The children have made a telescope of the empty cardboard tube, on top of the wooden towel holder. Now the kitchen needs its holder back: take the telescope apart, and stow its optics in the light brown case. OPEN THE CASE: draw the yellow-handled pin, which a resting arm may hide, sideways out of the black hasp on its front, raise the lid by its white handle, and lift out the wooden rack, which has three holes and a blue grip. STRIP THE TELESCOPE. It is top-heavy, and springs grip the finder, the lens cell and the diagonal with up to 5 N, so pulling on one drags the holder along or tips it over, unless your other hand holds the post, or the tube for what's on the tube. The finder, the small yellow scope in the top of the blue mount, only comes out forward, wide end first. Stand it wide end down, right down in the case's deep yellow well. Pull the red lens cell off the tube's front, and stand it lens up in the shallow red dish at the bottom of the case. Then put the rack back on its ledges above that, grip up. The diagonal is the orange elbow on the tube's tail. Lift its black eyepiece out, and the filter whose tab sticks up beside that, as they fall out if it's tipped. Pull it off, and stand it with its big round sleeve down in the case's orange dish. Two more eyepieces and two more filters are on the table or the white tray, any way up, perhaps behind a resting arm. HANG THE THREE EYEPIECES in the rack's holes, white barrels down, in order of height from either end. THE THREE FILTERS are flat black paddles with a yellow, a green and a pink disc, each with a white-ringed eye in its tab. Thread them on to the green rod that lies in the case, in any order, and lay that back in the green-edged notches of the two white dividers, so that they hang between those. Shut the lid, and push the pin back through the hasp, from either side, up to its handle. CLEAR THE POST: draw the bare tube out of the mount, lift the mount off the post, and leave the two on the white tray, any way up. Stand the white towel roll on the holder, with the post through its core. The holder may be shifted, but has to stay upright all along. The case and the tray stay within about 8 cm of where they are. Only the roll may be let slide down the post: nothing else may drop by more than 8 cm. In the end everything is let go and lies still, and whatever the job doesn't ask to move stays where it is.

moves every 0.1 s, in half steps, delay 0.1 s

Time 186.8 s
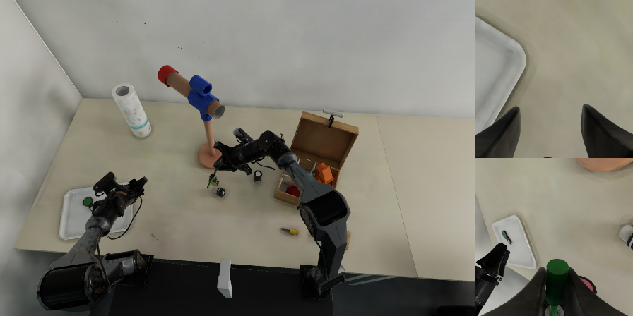C561 R487710363428569504566570475014 L410731348491582556574468559049

L424522497478476507500
L419524493478474507500
L419524491478474507500
L417526487478474505500
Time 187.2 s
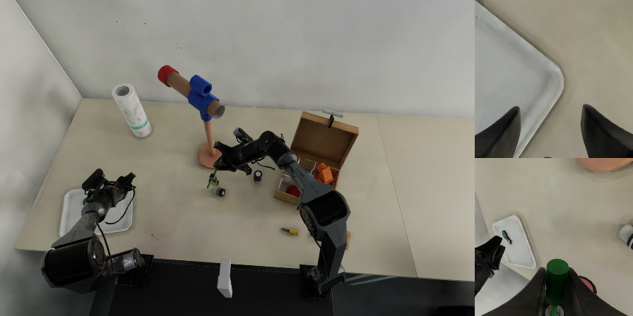C561 R487710363428569504566570475014 L397734349480587546566477572049

L415526483480474505500
L415526479480474505500
L443518481484482505500
L445518479484484505500
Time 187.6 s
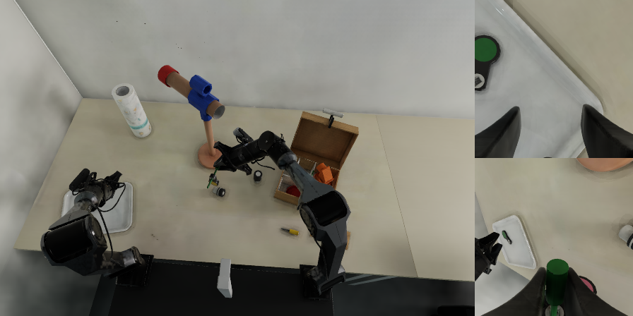C561 R487710363428569504566570475014 L383737348472589535555486582049

L442518476484482505500
L440518474484482505500
L446516475486484503500
L459512479488486503500
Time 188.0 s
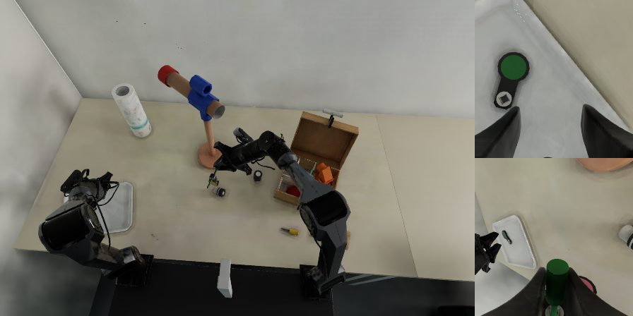C561 R487710363428569504566570475014 L374740346467591527548492587049

L467510480490488503500
L473510480490490503500
L477510479492492502500
L479508481492492500500
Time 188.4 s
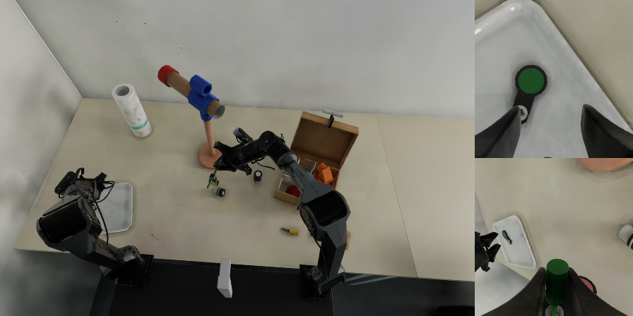C561 R487710363428569504566570475014 L369741345464591522543495590049

L481506481492494500500
L481506483492494500500
L483506481492494502500
L487506483492496502500
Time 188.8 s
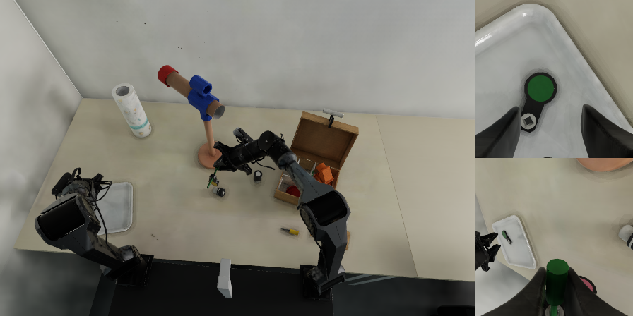C561 R487710363428569504566570475014 L366742344463591520541497591049

L491504485494496500500
L495502486494496500500
L497502488494498500500
L499502488494498500500
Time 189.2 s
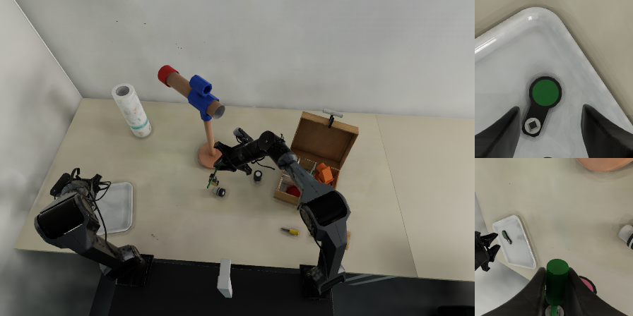C561 R487710363428569504566570475014 L365743343462591519540497592049

L499502488
L499502490
L500502494
hold
hold
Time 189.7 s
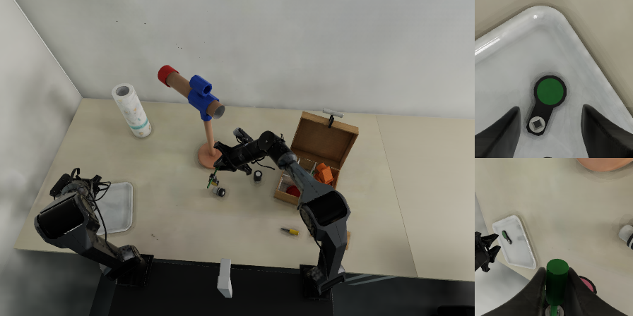C561 R487710363428569504566570475014 L364743342462591517539499592049

hold
hold
L492516504
L488530507
L488528507
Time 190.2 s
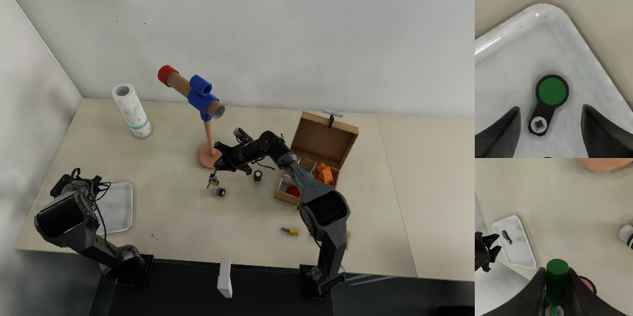C561 R487710363428569504566570475014 L364744342462591515539501592049

L489524513
L489520515
L489520515
L491516515
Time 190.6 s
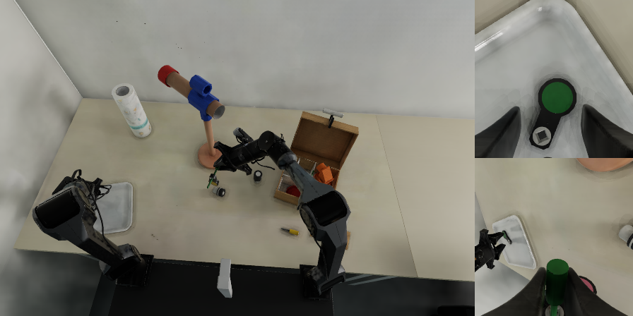C561 R487710363428569504566570475014 L362749342462592513538502592049

L493512514
L495510512
L493512512
L493514512
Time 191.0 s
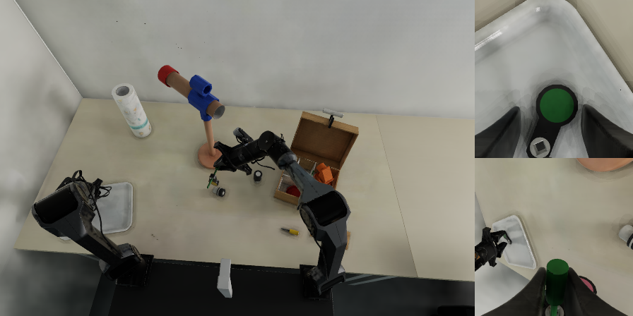C561 R487710363428569504566570475014 L361752342462591514538502592049

L495510512
L499504510
L501498510
L500498508504500498495
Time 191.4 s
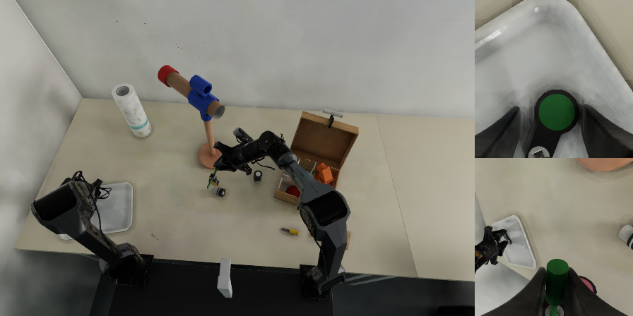C561 R487710363428569504566570475014 L360754343462591514539502592049

L500498508504502498495
L500498508
L502500506
L502500504
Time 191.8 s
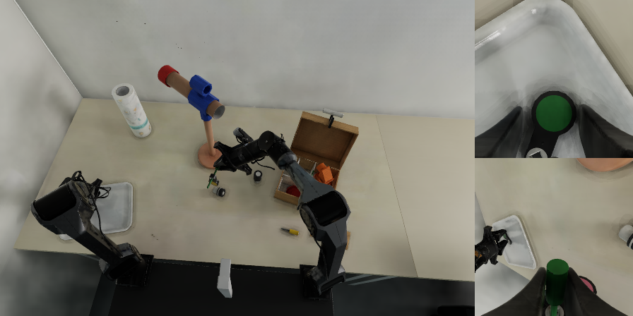C561 R487710363428569504566570475014 L360753343462591515539501592045

hold
hold
hold
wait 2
L500498500500498500460
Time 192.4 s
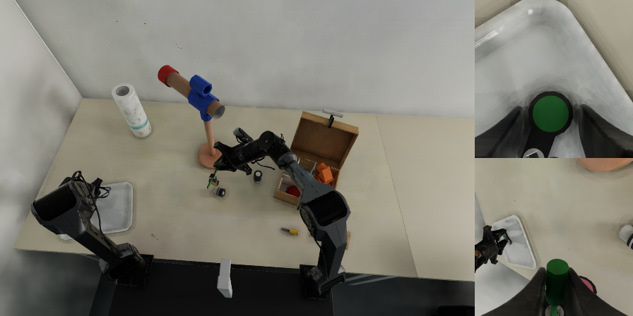C561 R487710363428569504566570475014 L360753344463591516539500592045

L500500500500500500460
L500500500500500500465
L500498500500500500466
L500500500500500500466
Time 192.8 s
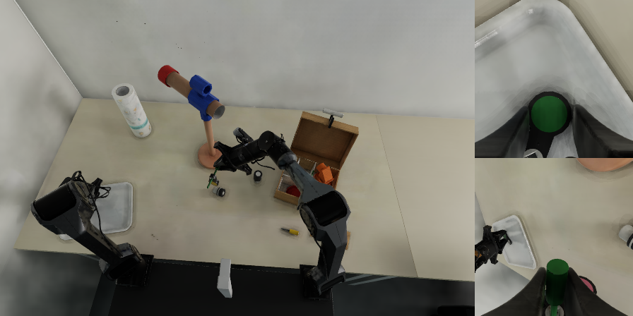C561 R487710363428569504566570475014 L360753344463591516539500592035

hold
hold
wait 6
L502470500
L506442500
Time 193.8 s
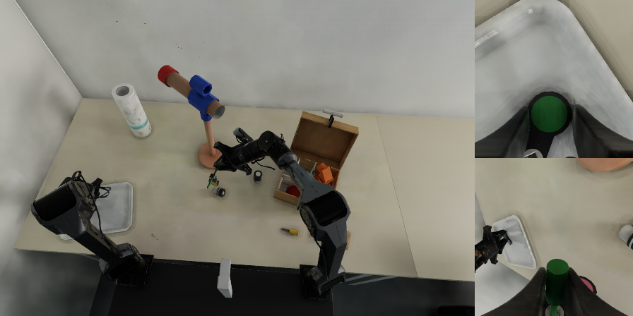C561 R487710363428569504566570475014 L361753344463592516539500592035

R502488504500504502490 L532440506505490492490
R504476508500508502490 L561454506511482481490
R504472508500510502490 L564474506511482479490
R507466510500512502490 L575484507511482477490
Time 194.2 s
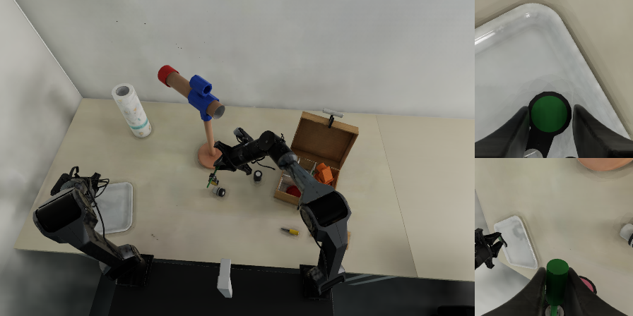C561 R487709363428569505566570473014 L365745346466592519532493594035

R507462516502514504490 L584492505509480475490
R507464516502512504490 L578496501507484476490
R509456519502514504490 L582496501508482473490
R509448523504518504490 L586494501510482471490
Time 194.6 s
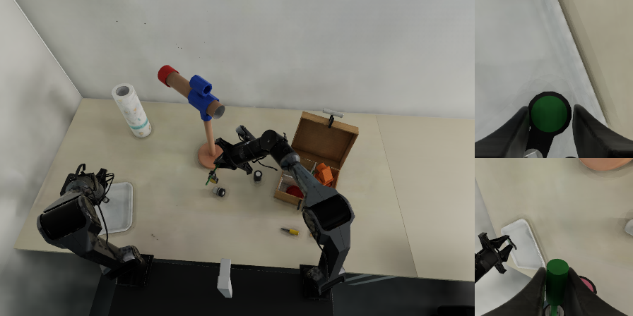C561 R488704363427568508563571469014 L377743348476594522521483596035

R509450521504518504490 L582494501508484473490
R511448523504518504490 L584492501506484472490
R512446525504520504490 L588490501508486469490
R512450525504520504490 L584490499506486472490
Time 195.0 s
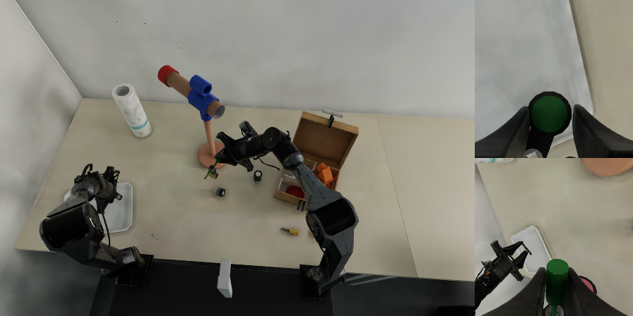C561 R489698365428568513560571464014 L389741349487596526508475596035

R512448525504520504490 L586490499506486470490
R512446527506520504490 L592488498506488468490
R512448525506518504490 L586488499506488468490
R512446525506520504490 L588484497506488468490
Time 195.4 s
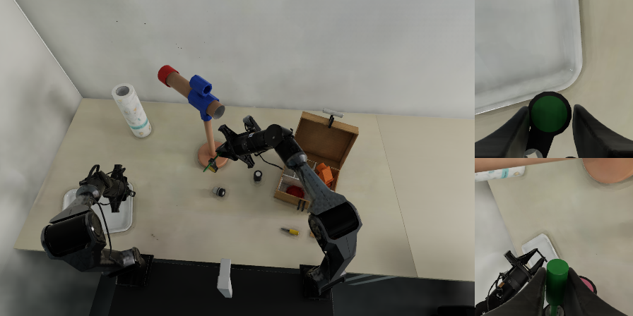C561 R490691367429567520556572459014 L402738351500595531496469595035

R512444525504520506490 L590480496506488466490
R512448525504520506490 L584482495506490468490
R509454523504516504490 L584478497506490468490
R509460521506516504490 L588474499506490466490
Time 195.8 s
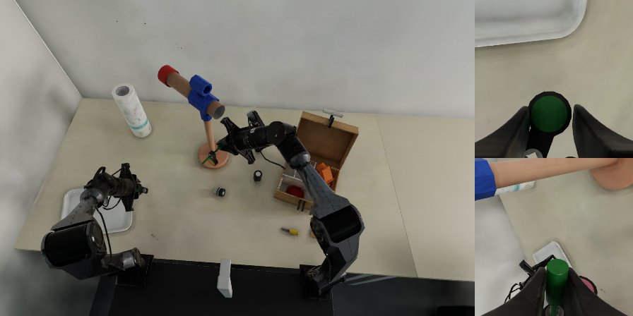C561 R492684369430566526551573454014 L415735352513592537483466592035

R509466517506512504490 L580474499506492468490
R507466516504512504490 L578466503506490468490
R507464518506512504490 L581460507508488467490
R507464518506512504490 L575458509508488469490
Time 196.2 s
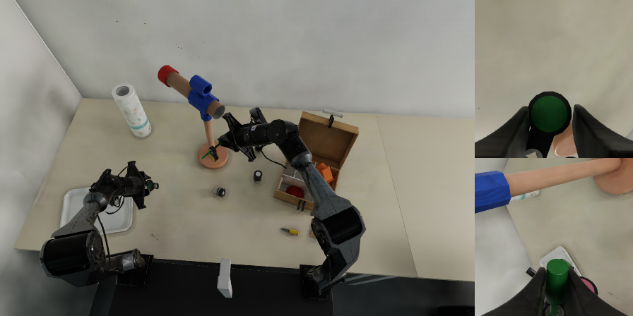C561 R493681370431565531548573451014 L426730354525587543472464589035

R505472514506508502490 L573452514508488469490
R503478512506506502490 L571448516508488469490
R501482510504504502490 L567442520508486469490
R498484508 L567436520510486467490
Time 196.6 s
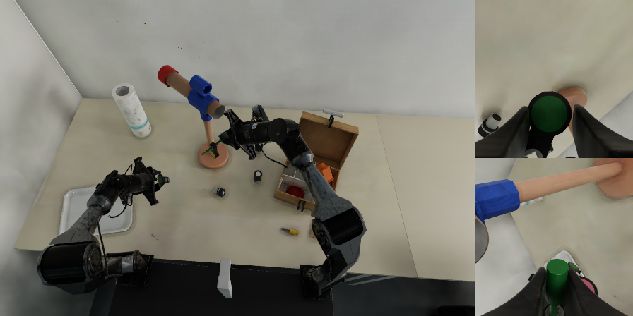C561 R493679371432565533546573450014 L437723356534580549459465584035

R498484508 L569432518510488465490
R500488506 L565434516510488467490
R500492506 L563430512508488467490
R500496504 L563428508506488466490
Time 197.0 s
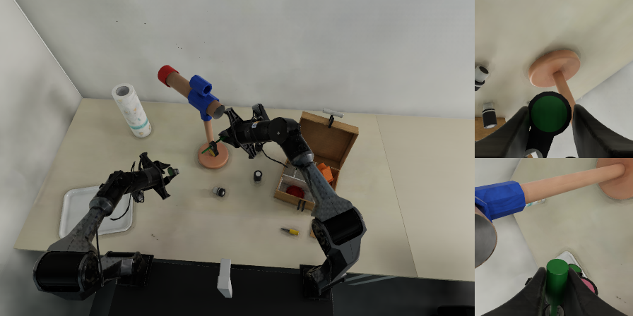C561 R493677372432565534545574450014 L448713359544571555448470580035

R500496504 L559430506506490468490
R500498502 L560430502504490466490
L560426498504492464490
L556430497502492466490
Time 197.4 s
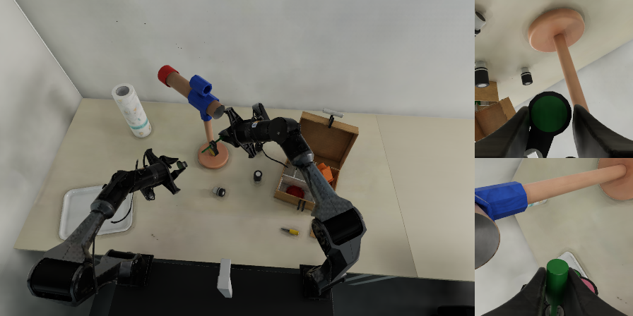C561 R493677372432564535545575451014 L457703360552561559439478576035

L552434493502494468490
L544440491500496470490
L537446490500496474490
L533452490501498476490
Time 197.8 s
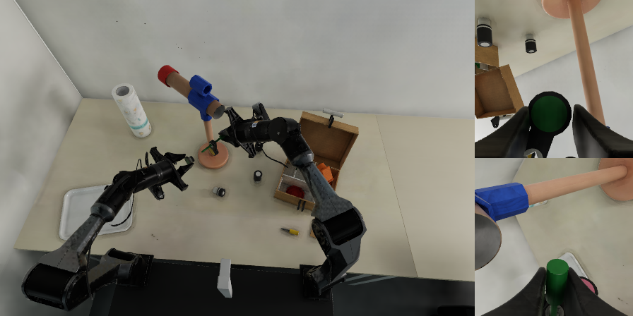C561 R493677372432564535545575451014 L465694359560552561434489574035

L528462492501498482490
L522466493501498484490
L518470495499498486490
L516472495499500488490
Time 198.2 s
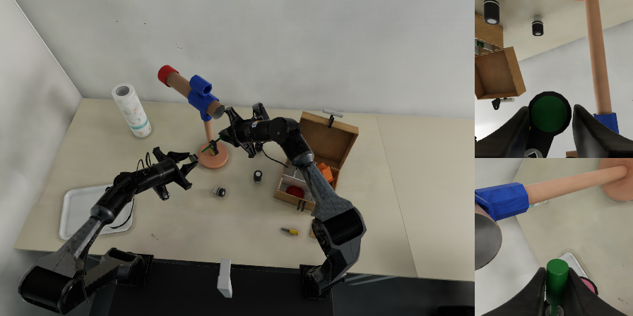C561 R493677372432564535545575451014 L469689357563547562432495573035

L516472495501500488490
L516474493501500490490
L517474491501500490490
L514478493501500490490
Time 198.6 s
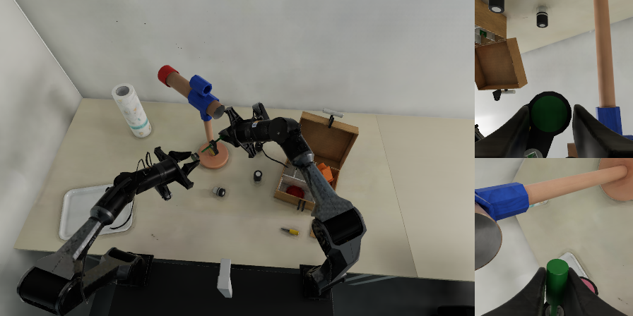C561 R493677372432564535545575451014 L471687357565544562432499573035

L508482498502500494490
L506484498
L504488498
L504490498
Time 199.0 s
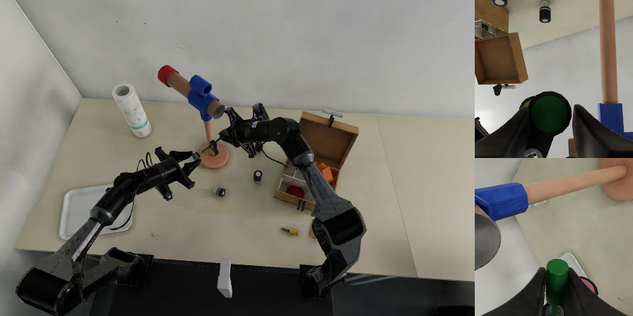C561 R493677372432564535545575451014 L472686357566542562431502572035

L504490498
L504490498
L502494500
hold
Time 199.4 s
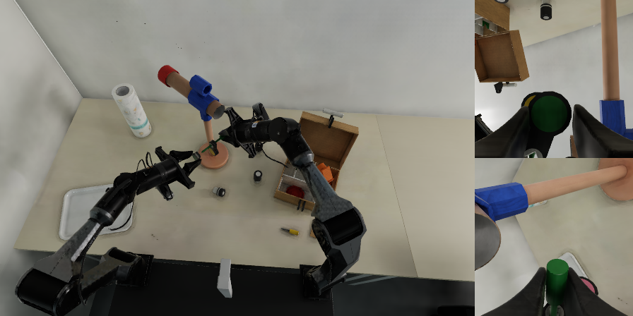C561 R493677372432564535545575451014 L472684356567542562431501573035

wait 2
L502498502
L506498504
L508498505
L508498507502500502490
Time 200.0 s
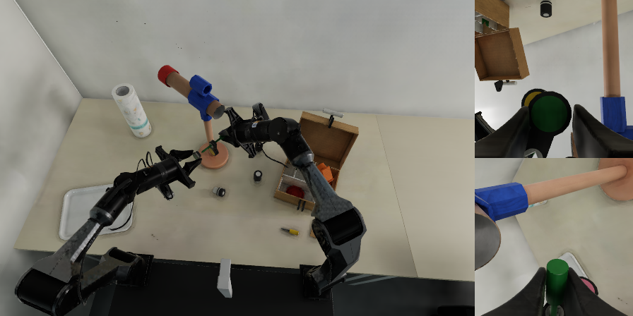C561 R493677372432564535545575451014 L473683356567541562432501573035

L506504508
L504508506
L502510506
L502510506
